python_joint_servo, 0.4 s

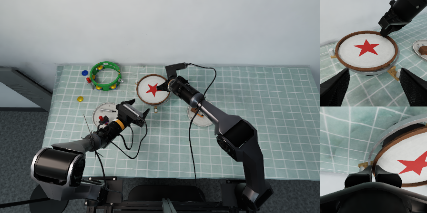R joints 38 129 -106 -21 43 37, 472 12 91, 51 12 -85, -23 97 0, 5. L joints -11 95 -22 33 -51 -16, 345 146 117, 76 -54 -37, -58 -81 0, 75. Camera 36 50 851, 39 1 -92, 2 -100 0
right.servo_j([0.660, 2.260, -1.849, -0.362, 0.757, 0.651])
right.gripper.move(0.005)
left.servo_j([-0.197, 1.656, -0.382, 0.578, -0.884, -0.276])
left.gripper.move(0.075)

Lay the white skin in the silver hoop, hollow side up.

right.servo_j([0.651, 2.253, -1.832, -0.344, 0.756, 0.630])
right.gripper.move(0.000)
